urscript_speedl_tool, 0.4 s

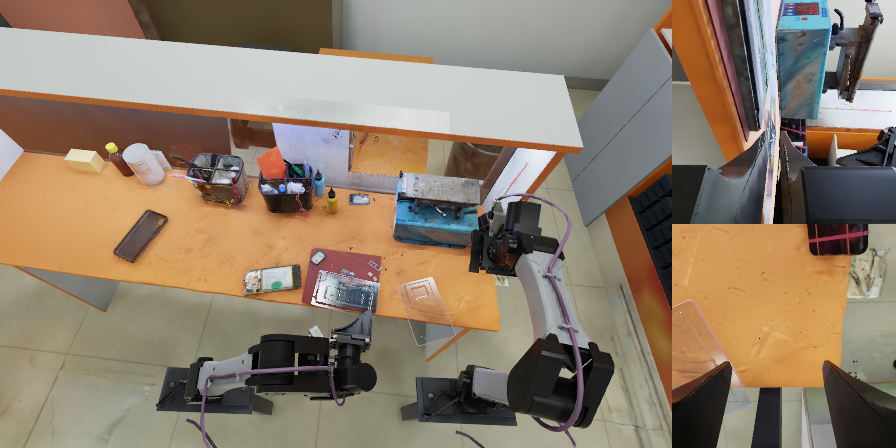R 369 823 354, 5 91 40, 99 0 -13, 65. L 75 929 266, 12 6 99, 4 -100 6, 8. Camera 955, -1 86 51, 100 1 0

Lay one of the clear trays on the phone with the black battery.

speedl(in_tool([0.000, 0.000, 0.000, 0.00, 0.00, 0.00]), a=5) # right
rq_move(67) # right
speedl(in_tool([-0.001, -0.016, -0.001, -0.01, 0.00, 0.00]), a=5) # left
rq_move(185) # left
